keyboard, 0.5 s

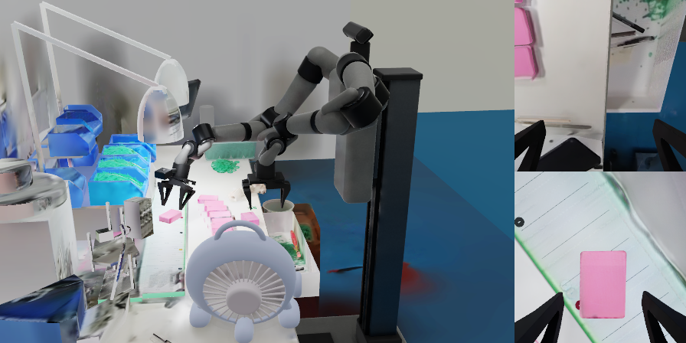R -276 767 1789, -22 90 -38, -87 -1 49, 66. L 26 697 1620, 2 100 -1, 99 -2 13, 89. Camera 815, 0 34 94, 100 0 0

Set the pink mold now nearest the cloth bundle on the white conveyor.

R> d48 r24 w90 k2 q11 j1 z15
